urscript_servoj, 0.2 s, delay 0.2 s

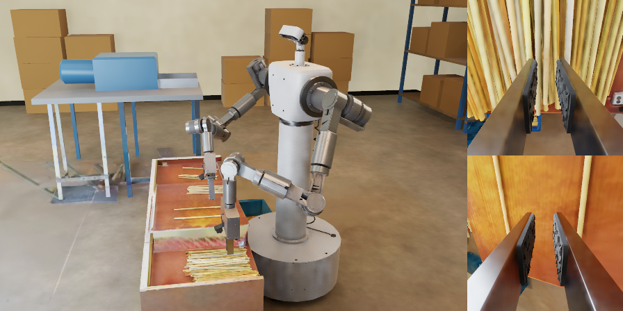R joints 151 -106 -130 -59 45 88 64, 459 134 126, 10 49 -87, -20 -84 -50, 14. L joints -117 -66 122 -101 -36 110 -26, 495 458 65, 0 0 -100, -19 -98 0, 15. Camera 953 1733 922, -33 -88 -34, -94 35 0
servoj([2.6409, -1.8524, -2.2681, -1.0289, 0.7930, 1.5378, 1.1105]) # right
rq_move(217) # right
servoj([-2.0336, -1.1443, 2.1371, -1.7710, -0.6298, 1.9157, -0.4512]) # left
rq_move(215) # left

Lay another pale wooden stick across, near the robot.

servoj([2.5160, -1.7069, -2.2393, -1.4179, 0.7427, 1.8823, 1.2366]) # right
rq_move(219) # right
servoj([-2.0928, -1.1328, 2.1145, -1.8272, -0.6899, 2.0157, -0.4826]) # left
rq_move(49) # left
